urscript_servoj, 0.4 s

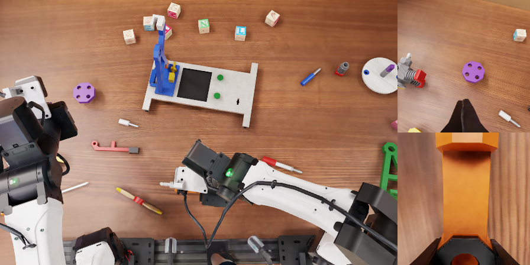R joints 57 93 51 -37 -6 -27, 151 17 47, 2 23 -97, 100 -10 0, 38. L joints 18 55 50 -33 1 -1, 296 346 240, 76 23 -61, 30 -96 1, 0. Camera 37 35 886, 30 0 -95, -1 -100 -1
servoj([0.9891, 1.6233, 0.8935, -0.6379, -0.1085, -0.4713]) # right
rq_move(151) # right
servoj([0.3068, 0.9607, 0.8651, -0.5697, 0.0122, -0.0103]) # left
rq_move(255) # left

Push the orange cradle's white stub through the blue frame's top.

servoj([0.9891, 1.6138, 0.8990, -0.6388, -0.1085, -0.4697]) # right
rq_move(189) # right
servoj([0.2995, 0.9621, 0.8664, -0.5685, 0.0111, -0.0127]) # left
